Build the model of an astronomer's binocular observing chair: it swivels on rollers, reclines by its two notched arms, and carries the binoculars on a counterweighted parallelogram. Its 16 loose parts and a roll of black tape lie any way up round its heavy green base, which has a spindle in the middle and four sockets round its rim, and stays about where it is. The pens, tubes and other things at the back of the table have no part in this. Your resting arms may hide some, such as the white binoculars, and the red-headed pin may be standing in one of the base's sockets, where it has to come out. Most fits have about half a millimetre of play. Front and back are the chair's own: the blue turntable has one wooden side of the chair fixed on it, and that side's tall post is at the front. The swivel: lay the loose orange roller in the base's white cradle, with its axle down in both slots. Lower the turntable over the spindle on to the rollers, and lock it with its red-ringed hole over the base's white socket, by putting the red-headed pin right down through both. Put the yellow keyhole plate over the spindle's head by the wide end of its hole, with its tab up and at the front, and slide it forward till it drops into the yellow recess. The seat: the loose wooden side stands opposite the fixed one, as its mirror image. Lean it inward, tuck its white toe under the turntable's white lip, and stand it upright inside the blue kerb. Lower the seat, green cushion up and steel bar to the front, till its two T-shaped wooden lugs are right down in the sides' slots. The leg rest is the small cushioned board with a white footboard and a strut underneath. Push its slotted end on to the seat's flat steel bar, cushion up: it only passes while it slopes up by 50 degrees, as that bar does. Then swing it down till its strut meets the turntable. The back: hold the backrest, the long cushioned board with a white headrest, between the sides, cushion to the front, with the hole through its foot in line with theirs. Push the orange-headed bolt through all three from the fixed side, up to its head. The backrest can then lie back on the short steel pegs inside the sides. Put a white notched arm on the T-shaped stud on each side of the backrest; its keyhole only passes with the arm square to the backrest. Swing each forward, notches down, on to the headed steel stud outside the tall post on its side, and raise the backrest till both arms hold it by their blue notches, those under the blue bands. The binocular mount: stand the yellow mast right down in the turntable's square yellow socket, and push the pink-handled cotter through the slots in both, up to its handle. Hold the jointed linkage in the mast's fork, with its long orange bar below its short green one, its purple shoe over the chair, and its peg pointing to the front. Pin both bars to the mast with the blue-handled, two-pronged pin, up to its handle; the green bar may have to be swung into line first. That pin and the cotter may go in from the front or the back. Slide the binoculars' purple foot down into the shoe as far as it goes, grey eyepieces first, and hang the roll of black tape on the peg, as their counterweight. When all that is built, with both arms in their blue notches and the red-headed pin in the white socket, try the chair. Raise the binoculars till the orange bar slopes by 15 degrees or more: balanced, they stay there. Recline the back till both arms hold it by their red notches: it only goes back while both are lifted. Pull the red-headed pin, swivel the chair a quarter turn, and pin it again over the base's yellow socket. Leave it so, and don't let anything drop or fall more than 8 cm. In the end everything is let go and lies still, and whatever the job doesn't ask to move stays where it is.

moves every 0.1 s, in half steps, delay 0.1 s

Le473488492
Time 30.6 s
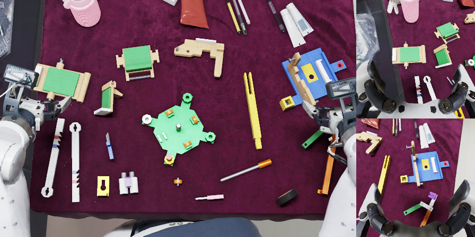C577 R592784335482555582597499523127e576783219 L421778337521559578596501473126e415768215

Le449474486
L500506496e436464483
L502506496e437460485
L502506496e439458489
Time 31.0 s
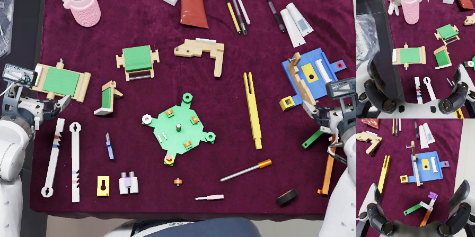C577 R592784335482555582597499523127e576783219 L420777337521558579597500474126e406763213

L502506496e441454491
L502504498e435446493
L500504498e431438496
L500504498e430430500
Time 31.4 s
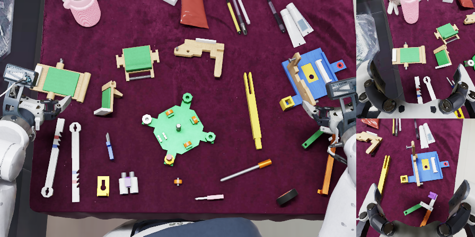C577 R592784335482555582597499523127e576783219 L421777337522558578596500473126e398756212

L498504498e430426502
L498504498e434422507
L498504498e439418511
L496504498e441416515
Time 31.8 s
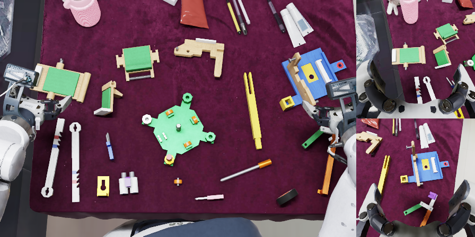C577 R592784335482555582597499523127e576783219 L421777337522558578596500473126e388746212

L496504498e445414518
L496504498e450410522
L496504498e456408526
L494504498e460408529
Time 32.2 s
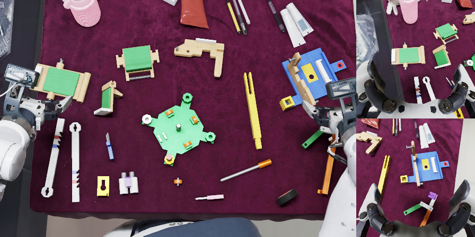C577 R592784335482555582597499523127e576783219 L421777337522558578596500473126e380734215

L494502498e466408531
L492502499e471406534
L492502501e477406538
L490500501e481406542
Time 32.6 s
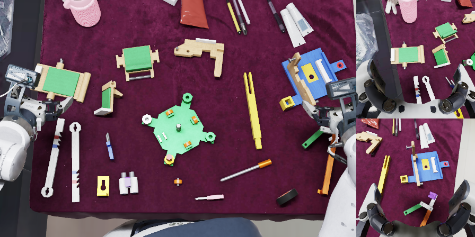C577 R592784335482555582597499523127e576783219 L422778337523558578596500472126e375721219

L488500499e487406541
L484500499e493418537
L478498500e496434528
L476498498500494502500e498440522
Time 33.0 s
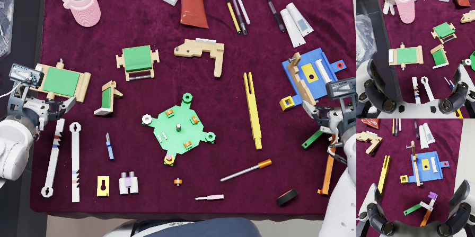C577 R592784335482555582597499523127e576783219 L425778337524559577595500470126e373710226

L468496499500492502500e497440518
L462496497502490502500e499440514
L458496497502490502500e499440512
L468498497500492500500e501448514
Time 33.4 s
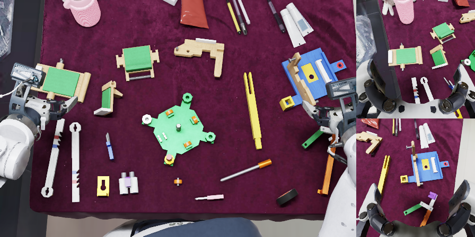C577 R592784335482555582597499523127e576783219 L424778337524559577596500470126e373707228

L478498498e502450520
L482498499e504446524
L486498499e504446526
L488498499e504450524
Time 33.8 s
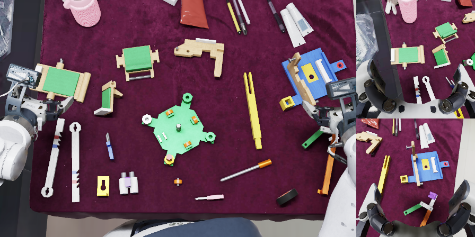C577 R592784335482555582597499523127e576783219 L422778337522559578596500472126e373704228

L490500499e504454524
L492500499e504456522
L492500499e504460522
L492500499e504462520
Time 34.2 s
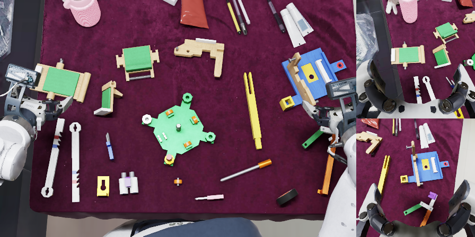C577 R592784335482555582597499523127e576783219 L422778337522559578596500473126e373703229

L492500499e503464518
L492500499e503466518
L494500498e503468516
L494500498e503470516
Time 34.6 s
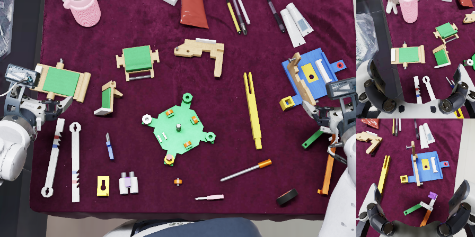C577 R592784335482555582597499523127e576783219 L421778337522559578596500473126e373702229

L494498500e503472514
L496498500e503474514
L496498500e503476512
L494498500e503478510
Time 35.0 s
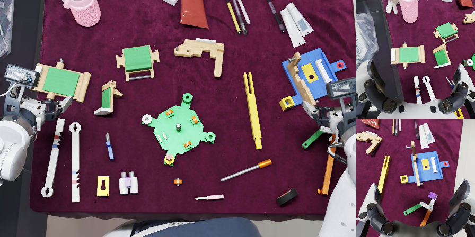C577 R592784335482555582597499523127e576783219 L421778337522559578596500473126e373701230

L494500498e503480508
L494500498
L494500498
L496500500e500488504
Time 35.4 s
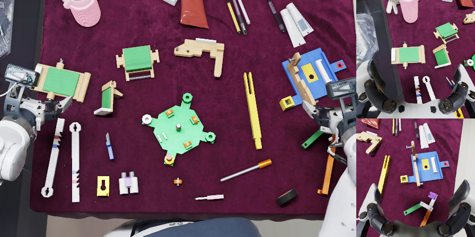C577 R592784335482555582597499523127e576783219 L421778337522559578596500473126e373699230

L496500498e500488504
L496498500
hold
hold
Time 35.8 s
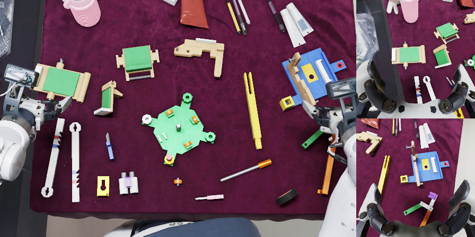C577 R592784335482555582597499523127e576783219 L421778337522559578596500473126e373698231

L521510482494498502460
L543522466488496503460
L578532446482496501460
L589540435478494502460
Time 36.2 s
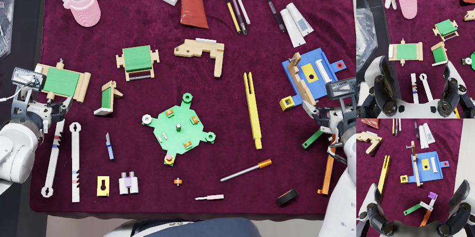C577 R592784335482555582597499523127e576783219 L427781332517564575598500478083e375697237

L602544428474496502463
L604544425474496504477
L606544425474496504492
L606544423472496504500
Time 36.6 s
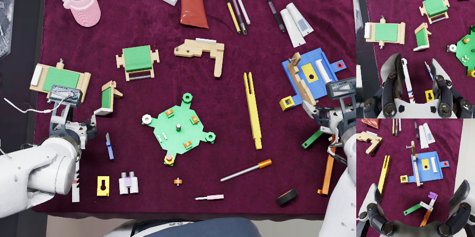C577 R592784335482555582597499523127e576783219 L445789320512575565599498484048e380696251

L604542425474494504500
L602542428476494504500
L602544428474496502500e618496617
L597542432477496508500e633494610
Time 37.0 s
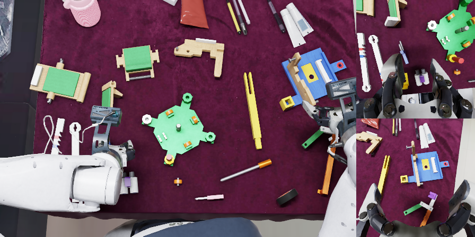C577 R592784335482555582597499523127e576783219 L466798305508587549599496491047e394702271

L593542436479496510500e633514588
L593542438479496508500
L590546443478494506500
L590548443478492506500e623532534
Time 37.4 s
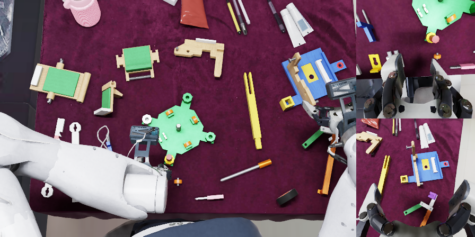C577 R592784335482555582597499523127e576783219 L487807290503595532600498497047e419707287

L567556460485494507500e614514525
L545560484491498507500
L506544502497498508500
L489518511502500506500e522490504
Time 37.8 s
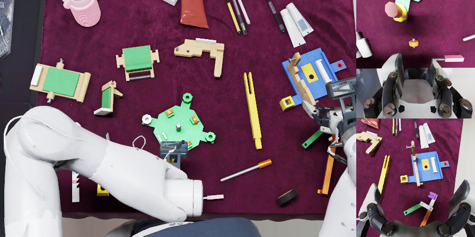C577 R592784335482555582597499523127e576783219 L502817280502598520600498501047e437714291

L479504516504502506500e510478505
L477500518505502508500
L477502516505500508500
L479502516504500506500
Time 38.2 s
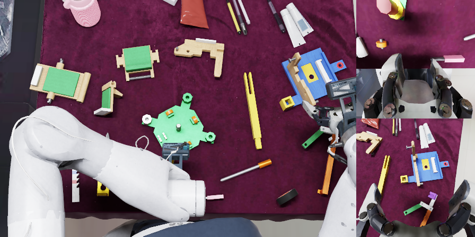C577 R592784335482555582597499523127e576783219 L502818280501598519600499501047e439714291

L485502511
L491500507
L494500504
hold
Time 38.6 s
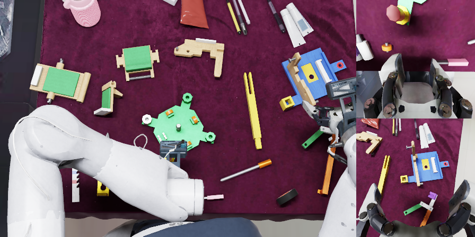C577 R592784335482555582597499523127e576783219 L501818282499598521600501501047e438712291

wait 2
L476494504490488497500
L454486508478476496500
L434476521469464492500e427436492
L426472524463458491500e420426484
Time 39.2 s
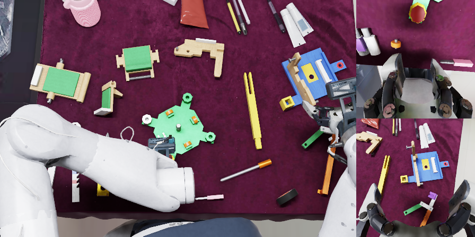C577 R592784335482555582597499523127e576783219 L494817282500600508599499513047e431710291

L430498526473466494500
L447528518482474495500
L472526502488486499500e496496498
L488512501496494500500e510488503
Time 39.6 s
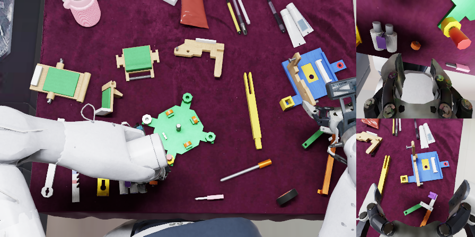C577 R592784335482555582597499523127e576783219 L482818285505599489594499535047e420702288

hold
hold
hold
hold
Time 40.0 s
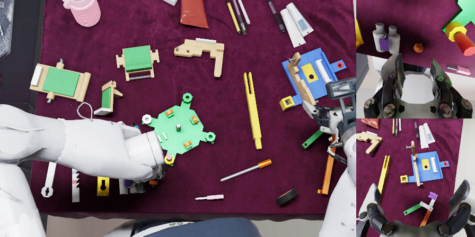C577 R592784335482555582597499523127e576783219 L482818285505599490594499535047e422701289

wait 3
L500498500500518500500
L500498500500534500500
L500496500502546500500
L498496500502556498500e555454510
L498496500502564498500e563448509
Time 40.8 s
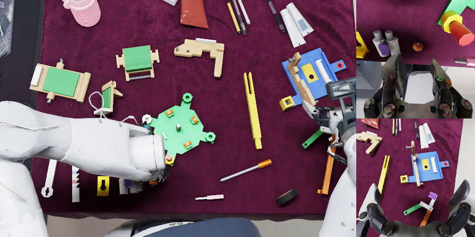C577 R592784335482555582597499523127e576783219 L483817285504599489600497508047e426698290

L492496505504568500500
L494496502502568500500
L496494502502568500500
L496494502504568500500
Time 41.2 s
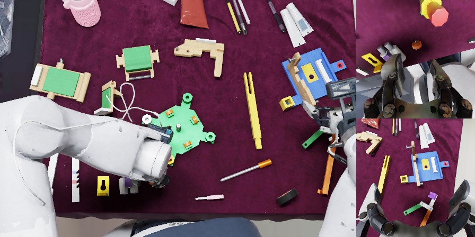C577 R592784335482555582597499523127e576783219 L483817284500599489591495460047e438689291

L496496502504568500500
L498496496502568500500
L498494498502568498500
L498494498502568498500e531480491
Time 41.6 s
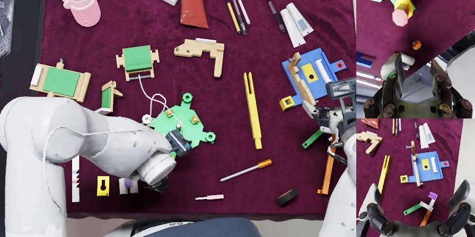C577 R592784335482555582597499523127e576783219 L483816284497600492560496420047e448684290

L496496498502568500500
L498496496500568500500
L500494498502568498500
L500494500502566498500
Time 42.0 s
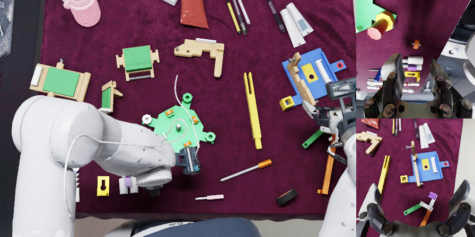C577 R592784335482555582597499523127e576783219 L483815284496600496514496401047e455680288

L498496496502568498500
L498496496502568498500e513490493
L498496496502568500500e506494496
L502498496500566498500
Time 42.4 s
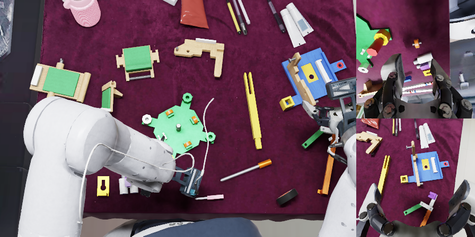C577 R592784335482555582597499523127e576783219 L483814284496600500463498407047e460677286

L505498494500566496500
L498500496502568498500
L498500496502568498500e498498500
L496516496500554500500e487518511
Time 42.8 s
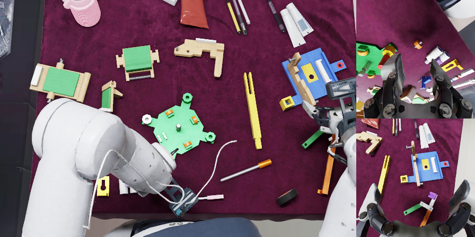C577 R592784335482555582597499523127e576783219 L483814284499600503418501442047e463676284

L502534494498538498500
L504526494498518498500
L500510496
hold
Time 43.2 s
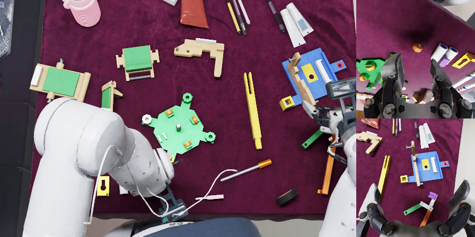C577 R592784335482555582597499523127e576783219 L483818284500600503410501456047e463678285

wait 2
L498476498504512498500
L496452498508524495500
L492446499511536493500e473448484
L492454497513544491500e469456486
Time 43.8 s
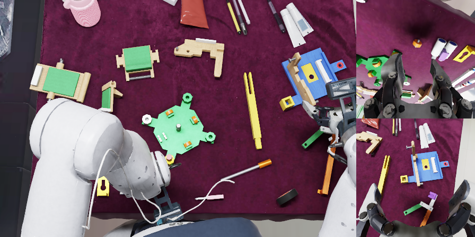C577 R592784335482555582597499523127e576783219 L482811284503600508404505472047e462673283

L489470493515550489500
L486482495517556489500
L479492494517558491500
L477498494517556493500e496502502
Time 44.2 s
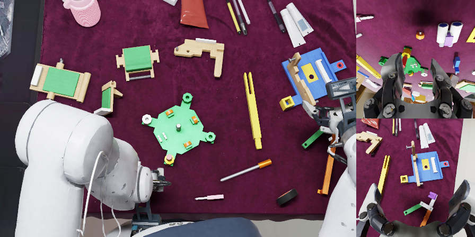C577 R592784335482555582597499523127e576783219 L481807284516597515401515508047e460668282

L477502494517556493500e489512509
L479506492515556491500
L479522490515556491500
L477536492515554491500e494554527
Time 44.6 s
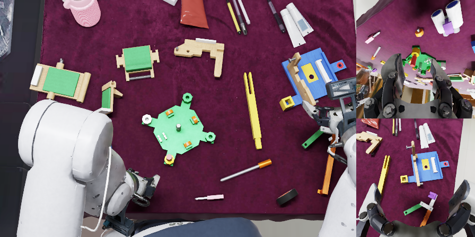C577 R592784335482555582597499523127e576783219 L479808283533592519419518556047e460673284

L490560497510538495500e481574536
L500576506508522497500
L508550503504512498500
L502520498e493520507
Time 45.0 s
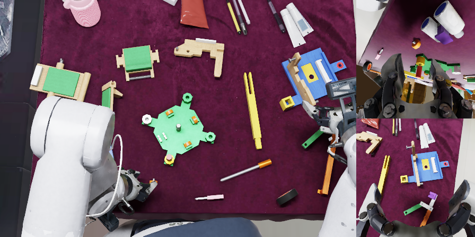C577 R592784335482555582597499523127e576783219 L478818283539590517432516572047e459683288

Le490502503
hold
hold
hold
